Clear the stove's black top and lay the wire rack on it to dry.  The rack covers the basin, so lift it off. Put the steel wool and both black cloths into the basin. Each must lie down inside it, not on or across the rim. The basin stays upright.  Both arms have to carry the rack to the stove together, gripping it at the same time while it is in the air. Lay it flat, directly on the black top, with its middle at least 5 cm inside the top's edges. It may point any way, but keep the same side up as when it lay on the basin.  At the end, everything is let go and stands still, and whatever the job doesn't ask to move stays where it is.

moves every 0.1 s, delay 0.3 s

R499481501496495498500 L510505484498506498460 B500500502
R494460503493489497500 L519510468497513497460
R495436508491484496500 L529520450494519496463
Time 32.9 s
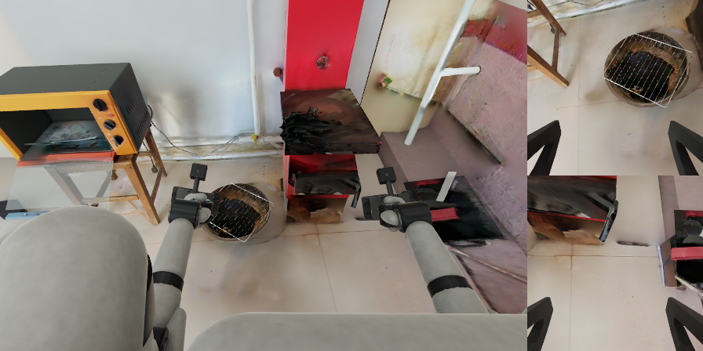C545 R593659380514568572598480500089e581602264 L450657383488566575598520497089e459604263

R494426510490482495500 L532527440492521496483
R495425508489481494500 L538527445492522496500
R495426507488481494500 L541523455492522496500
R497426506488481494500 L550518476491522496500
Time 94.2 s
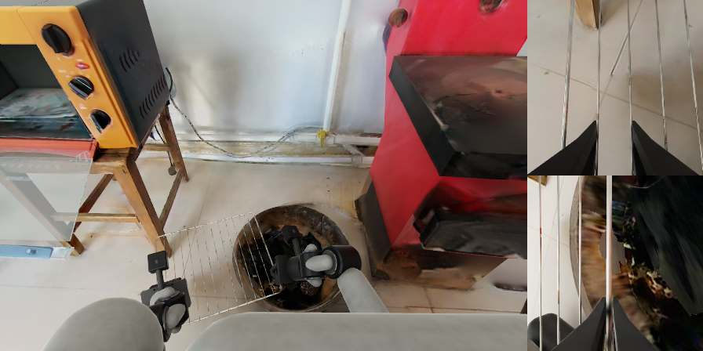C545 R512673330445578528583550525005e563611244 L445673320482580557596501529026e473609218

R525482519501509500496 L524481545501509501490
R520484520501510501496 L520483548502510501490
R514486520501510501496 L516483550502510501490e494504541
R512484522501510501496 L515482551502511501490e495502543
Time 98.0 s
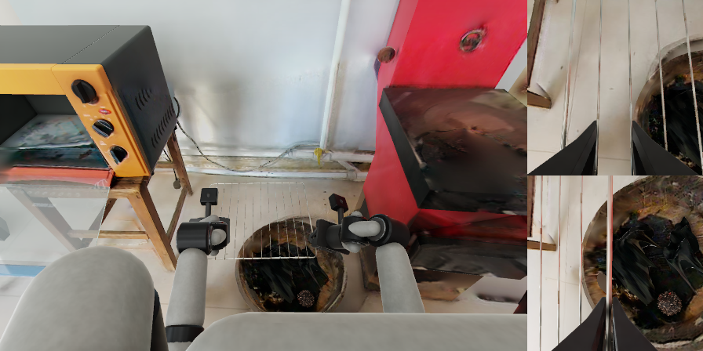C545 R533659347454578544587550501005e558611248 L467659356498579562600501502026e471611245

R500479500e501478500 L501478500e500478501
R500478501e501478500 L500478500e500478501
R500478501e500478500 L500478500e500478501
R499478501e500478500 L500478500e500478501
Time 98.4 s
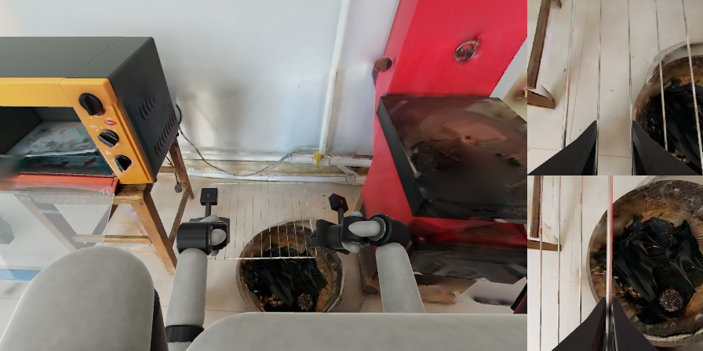C545 R533659347454578544587550501005e558611248 L467659356498579562600501502026e471611245

R499478500e500478500 L500477500e500478501
R500478500e501478500 L500478500e500477501
R500479500e501478500 L500478500e500477501
R500478501e500478500 L500478500e500478501
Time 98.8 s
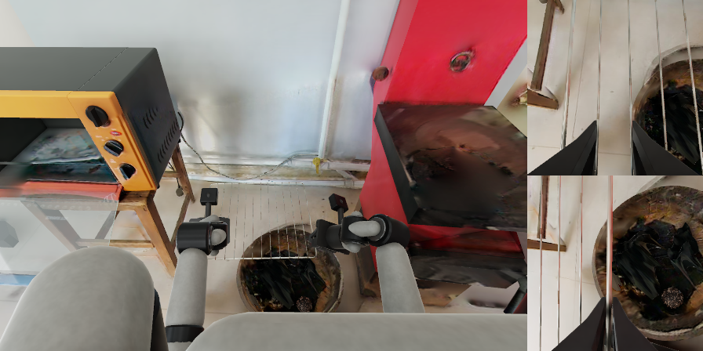C545 R533659347454578544587550501005e558611248 L467659356498579562600501502026e471611245

R500478501e500478500 L500478500e500478501
R500478501e500478500 L500478500e500478501
R500478500e501478500 L500478500e500478501
R500479500e501478500 L500478500e500478501
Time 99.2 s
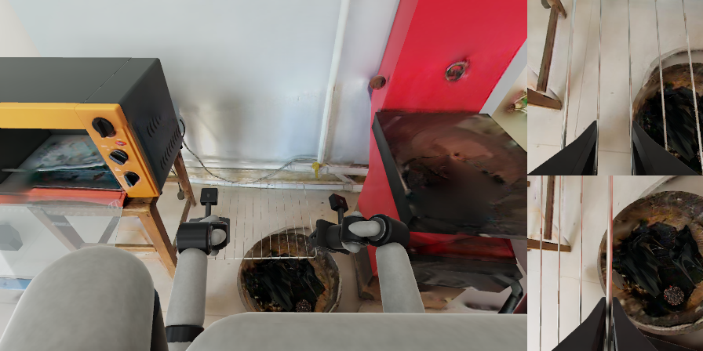C545 R533659347454578544587550501005e558611248 L467659356498579562600501502026e471611245

R499478500e500478500 L500478500e500478501
R499478501e500478500 L501478500e500478500
R500478501e500478500 L500478500e500478500
R500479500e501478500 L500478500e500478500
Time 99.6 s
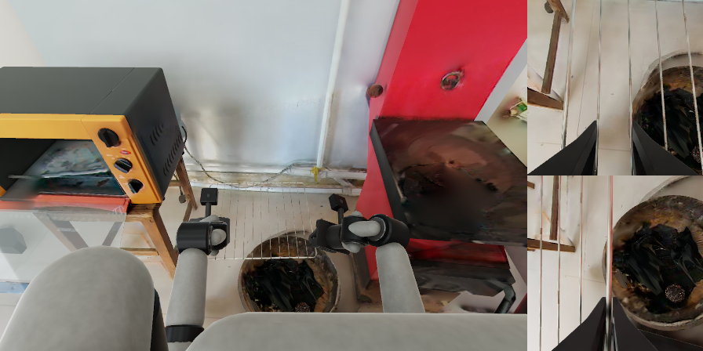C545 R533659347454578544587550501005e558611248 L467659356498579562600501502026e471611245

R500478500e501478500 L501478500e500478500
R500478501e500478500 L500478500e500478500
R499478501e500478500 L500478500e500478500
R499478500e500478500 L501478500e500478500
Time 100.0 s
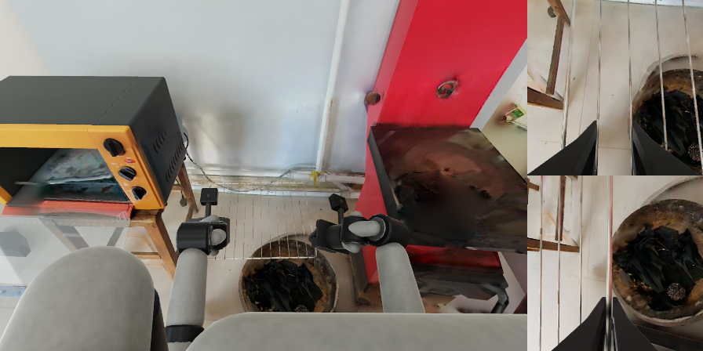C545 R533659347454578544587550501005e558611248 L467659356498579562600501502026e471611245

R500478500e501478500 L500478500e500478500
R500478500e501478500 L501478500e500478500
R500478501e500478500 L501478500e500478500
R500478501e500478500 L501478500e500478500
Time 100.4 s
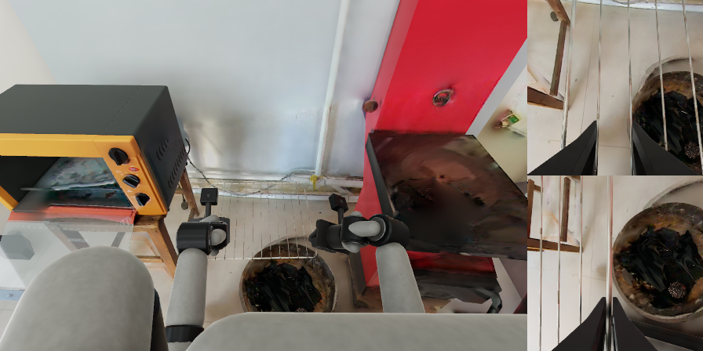C545 R533659347454578544587550501005e558611248 L467659356498579562600501502026e471611245

R500478501e500478500 L501478500e500478501
R499478500e501478500 L501478500e500478501
R500478500e501478500 L501478500e500478501
R500478501e500477500 L501478500e501478501
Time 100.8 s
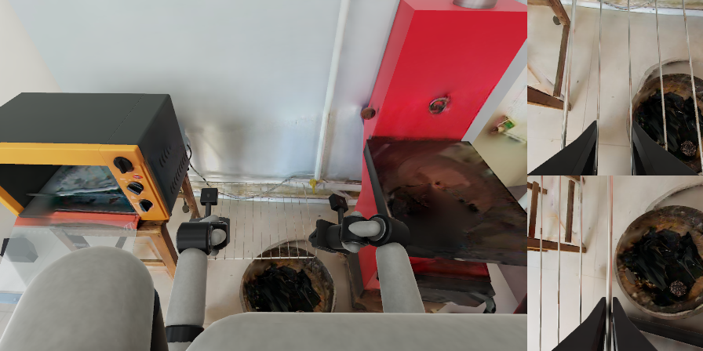C545 R533659347454578544587550501005e558611248 L467659356498579562600501502026e471611245

R500478501e500477500 L500478500e500478501
R500478501e500478500 L500478500e500478500
R500479501e501478500 L500479499e500478500
R500479500e501478500 L500478500e500478500
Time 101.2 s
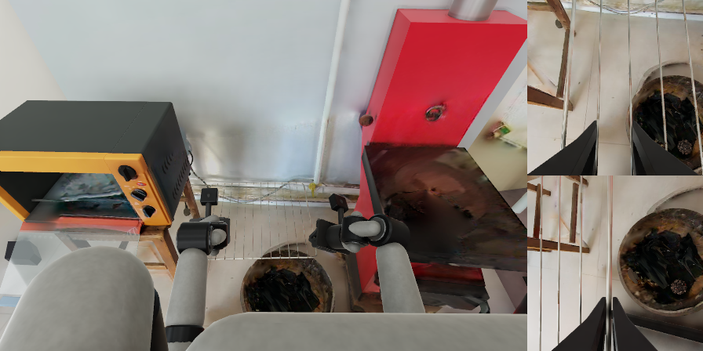C545 R534659347454578544587550501005e558612248 L467659356498579562600501502026e471611245

R500478501e500478500 L500478500e500478501
R499478501e500478500 L500478500e500478501
R499478501e500478500 L500478500e500478500
R500479500e501478500 L500478500e500478500
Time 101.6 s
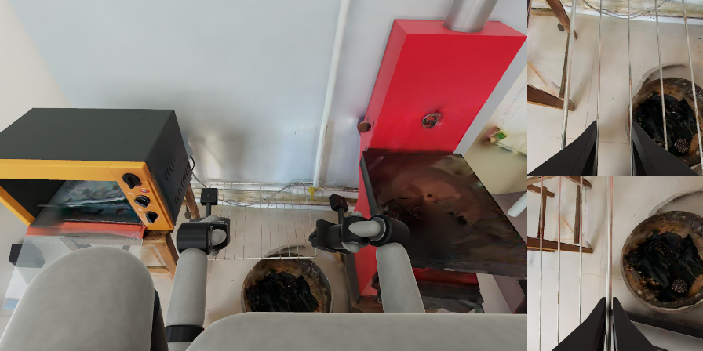C545 R534659347454578544587550501005e558611248 L467659356498579562600501502026e471611245

R500479500e501478500 L500478500e500478500
R500481501e500481500 L500481500e500481500
R500488501e500488500 L500488500e500488500
R500494501e501493500 L500495500e501493501
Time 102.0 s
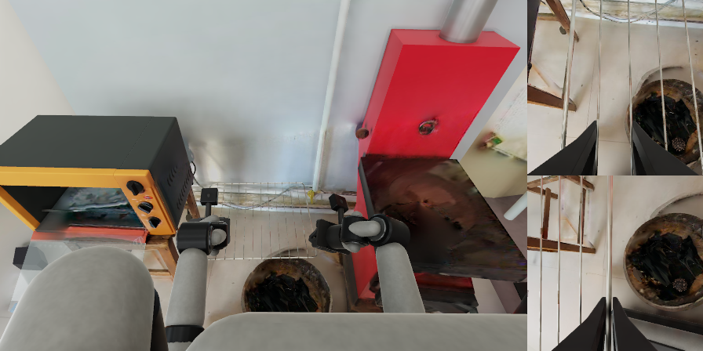C545 R534659347454578544587550501005e558612248 L467659356498579562600501502026e471612245

R500498501e501494500 L500498500e501494501
R500498502e500496500 L499498500e500496501
R500498502e500498501 Le500498501
R500499502
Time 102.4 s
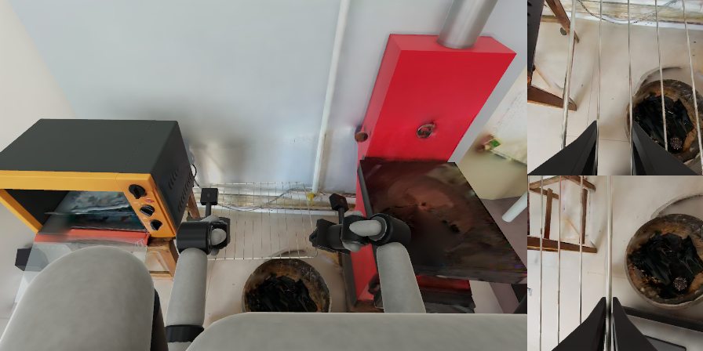C545 R534658347455578543587550501005e558612248 L467659356498579561600501502026e471611245

hold
R500499502
R500499502
R500499502
hold
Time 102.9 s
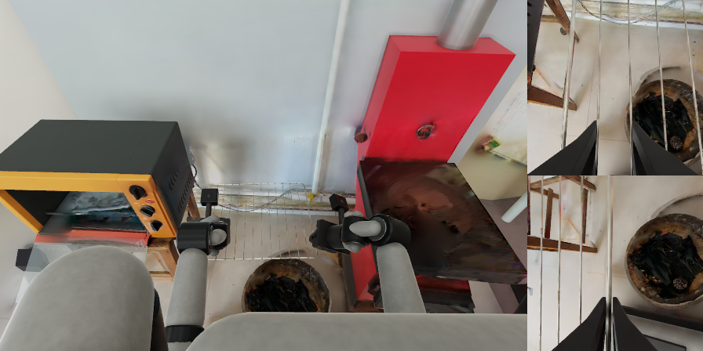C545 R534659347454578543587550501005e558611248 L467659356498579561600501502026e471611245

R501498501
R501498501
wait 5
B500496494
B500491488
B499487484
B499483481
B499482481
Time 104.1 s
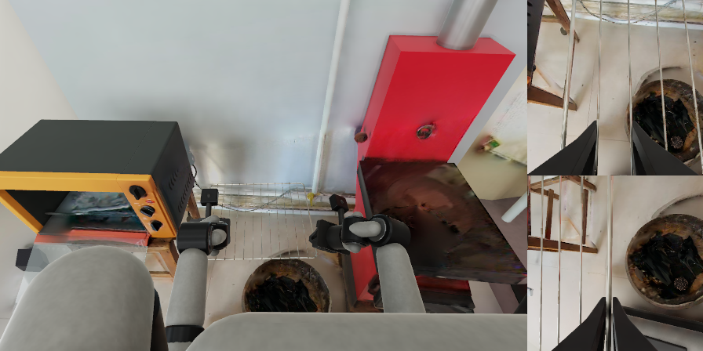C545 R534659347454577544586550501005e559611248 L467659355498579561600501502026e472611245

B499481481
B499481482
B499481482
B499481481
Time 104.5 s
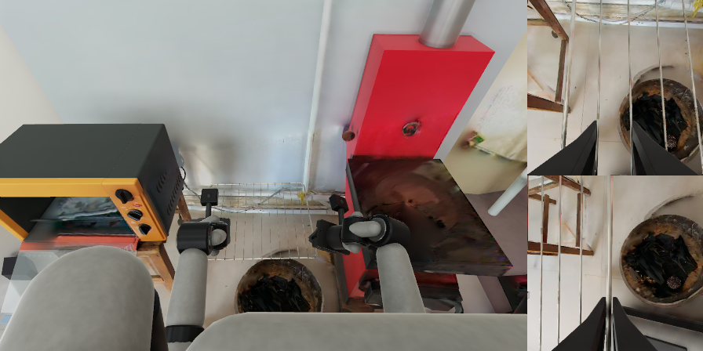C545 R534659347454577544586550501005e558611248 L467659355498579561600501502026e471611245

B499481481
B499481481
B498481481
B498481482
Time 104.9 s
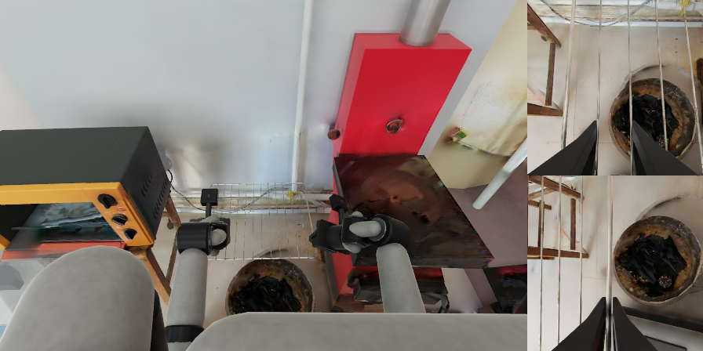C545 R534659347454577544586550501005e558611248 L467659355498579561600501502026e471611245

B498481482
B498481482
B497482481
B497482481
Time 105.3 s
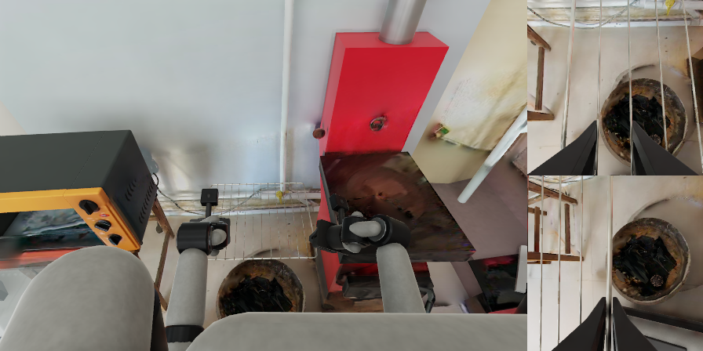C545 R534659347454577544586550501005e558611248 L467659355498579561600501502026e471611245

B497482481
B497481481
B497481482
B497481482
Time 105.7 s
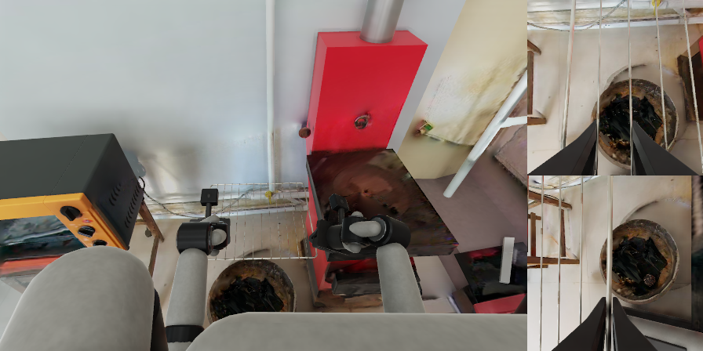C545 R534659347454577544586550501005e558611248 L467659355498579561600501502026e471611245

B498481482
B498481481
B498481481
B497481481
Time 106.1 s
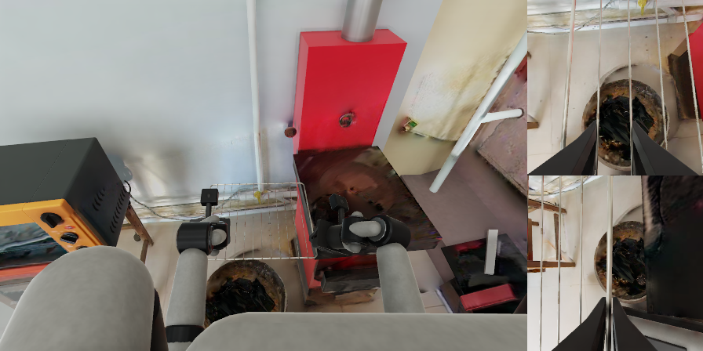C545 R534659347454577544586550501005e558611248 L467659355498579561600501502026e471611245

B497481481
B497481482
B497481482
B497481482
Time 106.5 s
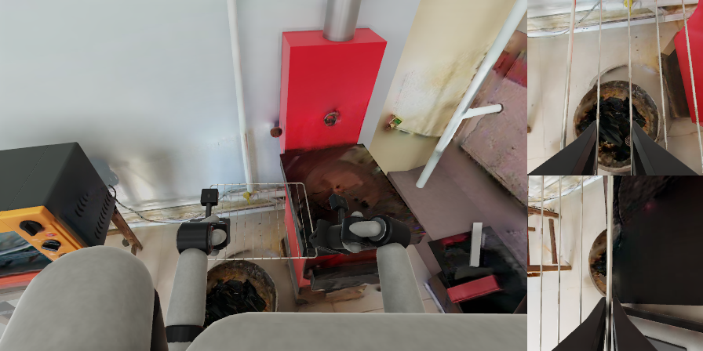C545 R534659347454577544586550501005e558611248 L467659355498579561600501502026e471611245

B497481481
B497481481
B498481481
B498481481
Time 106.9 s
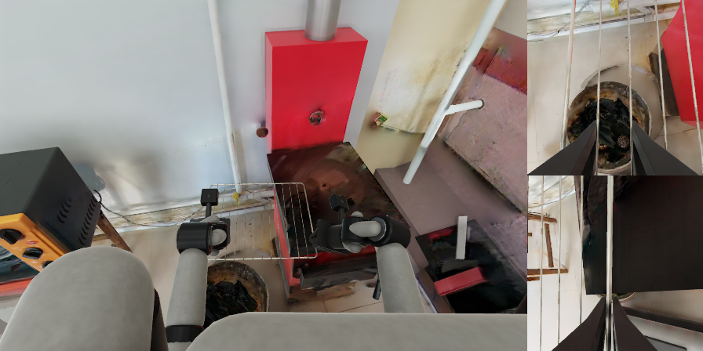C545 R534659347454577544586550501005e558611248 L467659355498579561600501502026e471611245

B498481481
B497481482
B497481482
B497481482
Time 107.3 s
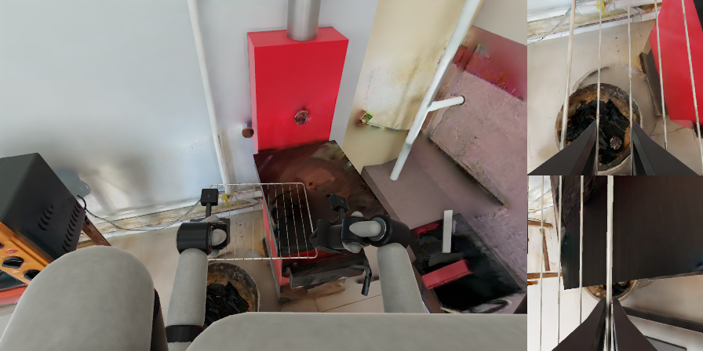C545 R534659347454577544586550501005e558611248 L467659355498579561600501502026e471611245

B497481481
B498481481
B498486487
B499491493
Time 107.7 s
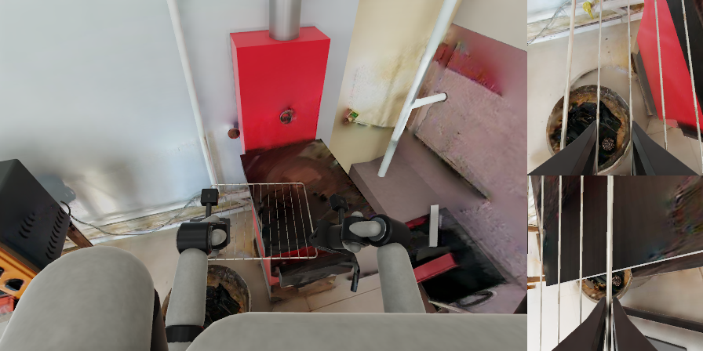C545 R534659347454577544586550501005e558611248 L467659355498579561600501502026e471611245

hold
hold
hold
hold
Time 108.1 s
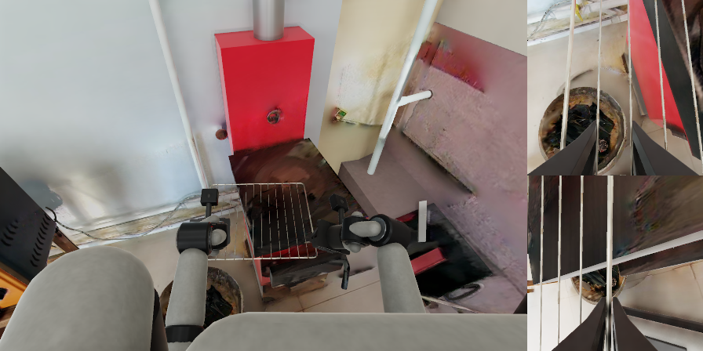C545 R534659347454577544586550501005e558611248 L467659355498579561600501502026e471611246

R508499510500501500496 L509499512500501500490
R516499519500502500496 L517499524500503500490
R523496528501503500496 L525496536500504500490
R524495531501504500496 L527493541501504500490
R525494533502504500496 L528493542501504500490
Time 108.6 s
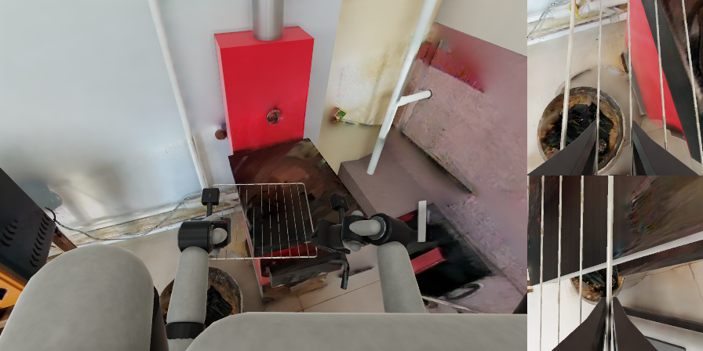C545 R536660349455578543587550500005e559611251 L469661359500580560600500500026e472610250

R525495532501504501496 L528493541501503501490
R525495532501504501496 L528493541501503501490e517484539
R525494533501504500496 L528493541502503500490
R521496529501503500496 L524494538502503500490
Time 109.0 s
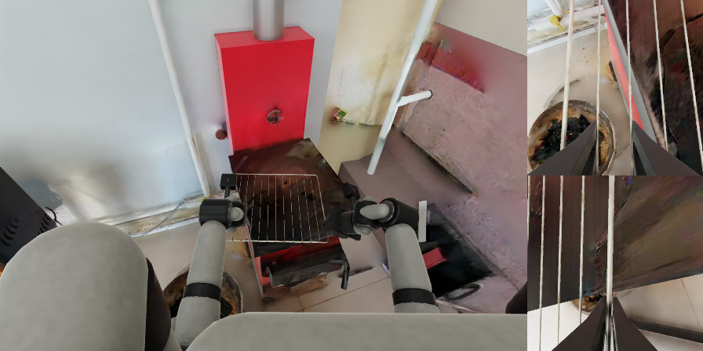C545 R546660361458578546587550496005e563608261 L480661374504580560600499495026e475607264

R518497526501502500496 L523496534501503500490
R511503518 L515503523
R506508511501501501496 L510508514
R502514504 L504512506
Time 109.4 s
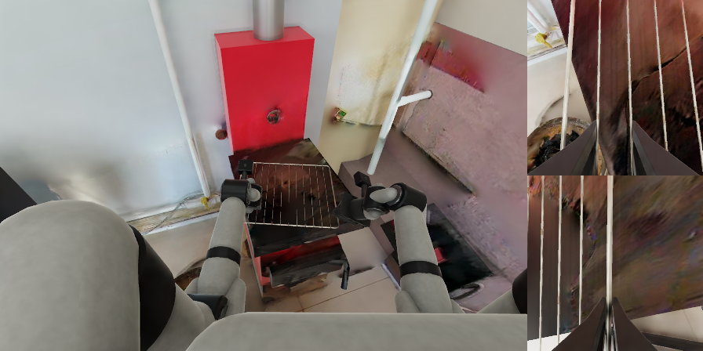C545 R556660372460578548586550491005e566604270 L490661388506580560600500490026e481600278

R499517500 L501516501
R499509500 L501509501
hold
hold
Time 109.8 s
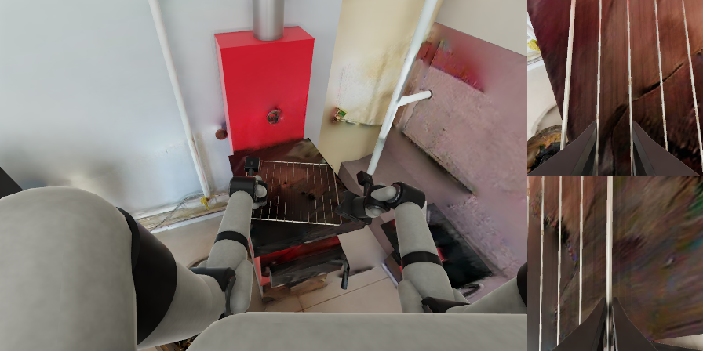C545 R558664374461578549586550490005e567602274 L492665391506579560599500490026e483596284

hold
R498499500
hold
R498499500
hold
R499499499500499500516 L500499500500501500514
R499499500500499500516 L500499500500501500513
R499500499500500500513 L500500499500501500512
R502500499
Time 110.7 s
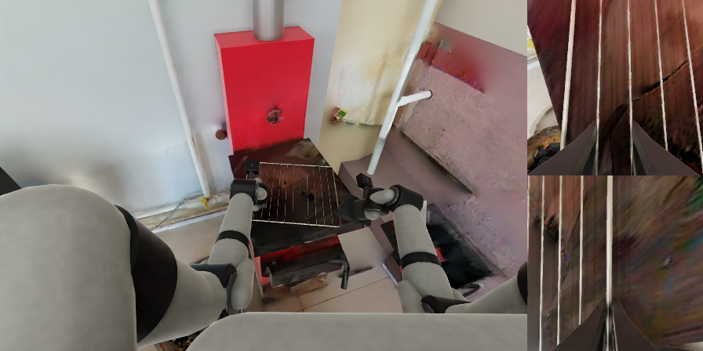C545 R558666375460577549586551490006e567602274 L492666391506579561599500490026e483596285

R502502498
R503502498 L500497501
R502501499 L500498501
R507491493 L500489492
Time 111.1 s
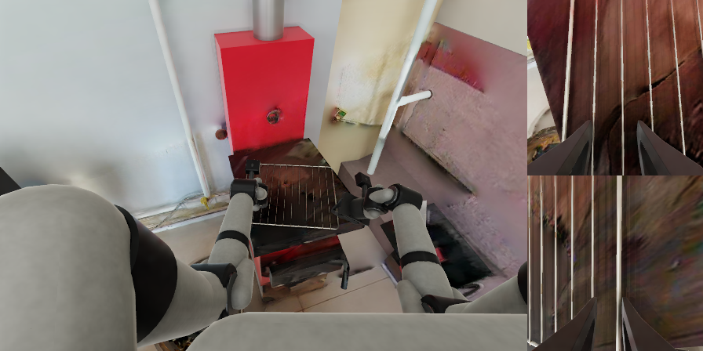C545 R557665375459577549585551491019e567602273 L493666391507579561599500489037e483597283

R511481487 L499479484501500500500
R515474482504503500500 L497474479506499499500
R520474481508506499500 L493479474509499500500
R516483477508506499500 L493485473509499500500
R513487478507506499500 L495487476509499500500
R508492488504504499500 L495492486506499500500
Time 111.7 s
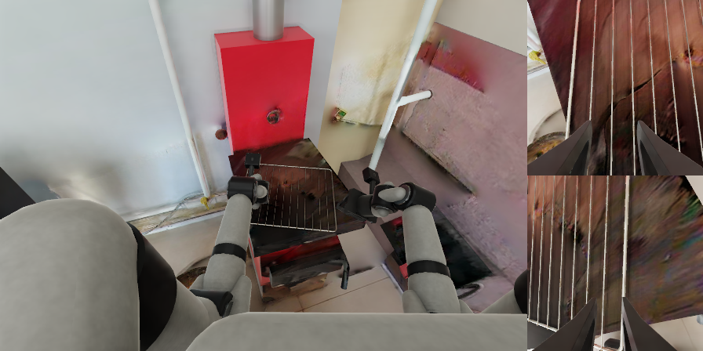C545 R560655372461573556585551493019e567605267 L494655388509574567599499488037e481602275

R505498496 L497499494
R502498501 L498501498
R502498501
R502499500
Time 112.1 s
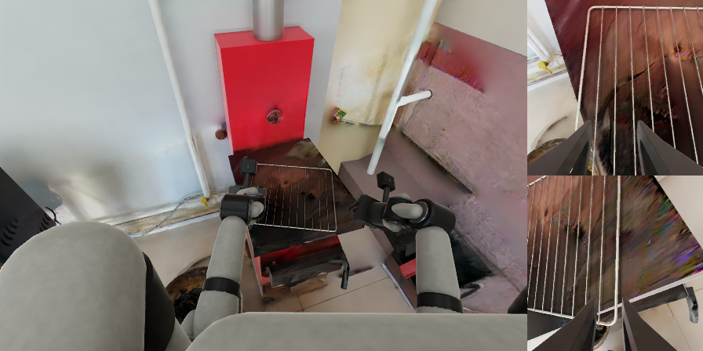C545 R564651366465569564586551492019e565609256 L492651380509567574599499489037e479608263

R501499500
R501498500
hold
hold
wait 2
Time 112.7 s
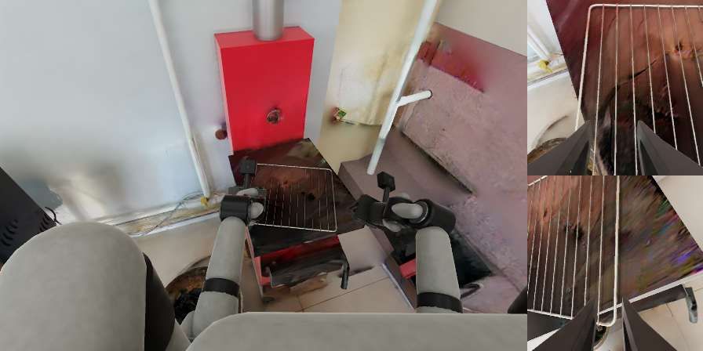C545 R564651366465569564586551492019e565609256 L492651380508567574599500489037e479608263

hold
hold
hold
hold
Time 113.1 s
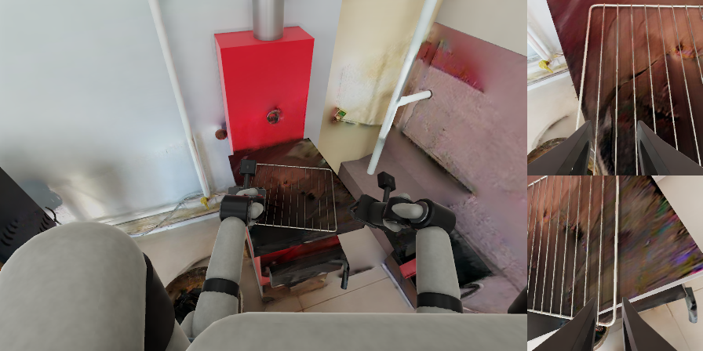C545 R564651366466569564586551491019e565609256 L492651380508567574599500489037e479608262

hold
hold
hold
hold
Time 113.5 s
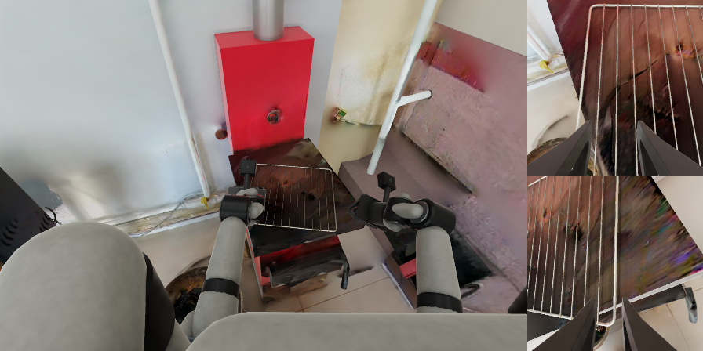C545 R564651366466569564586551491019e565609256 L492651380508567574599500489037e479608262

hold
hold
hold
hold
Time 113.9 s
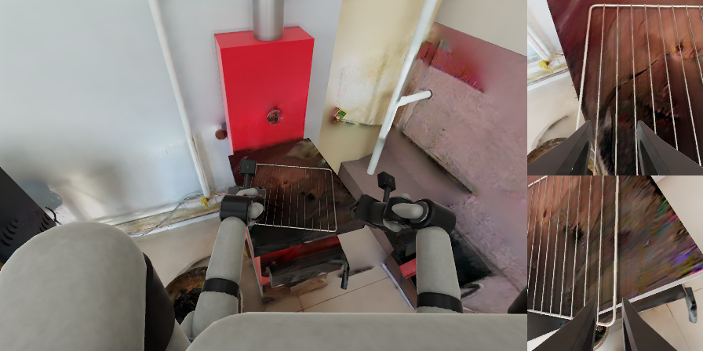C545 R564651366466569564586551491019e565609256 L492651380508567574599500489037e479608262

done
